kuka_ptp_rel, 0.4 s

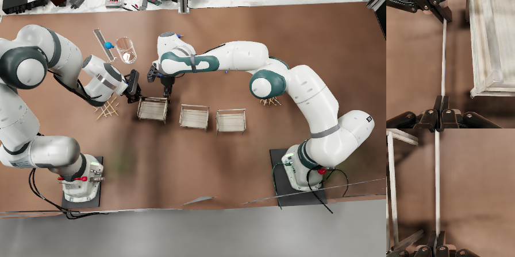R joints 37 72 33 -53 -7 106 -27, 345 115 19, -47 7 -88, 87 -14 -47, 4. L joints -1 20 -29 -145 -69 160 138, 365 254 18, -8 -49 -87, -99 16 0, 4. Camera -224 12 1145, 34 -2 -94, -5 -100 0

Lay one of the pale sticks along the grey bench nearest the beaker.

R: PTP_REL {A1 0.09, A2 -0.47, A3 -0.05, A4 0.21, A5 0.20, A6 -0.59, A7 0.01}
R: GRIP(18.9)
L: PTP_REL {A1 -0.02, A2 -0.14, A3 0.22, A4 0.00, A5 0.10, A6 -0.43, A7 -0.05}
L: GRIP(15.7)
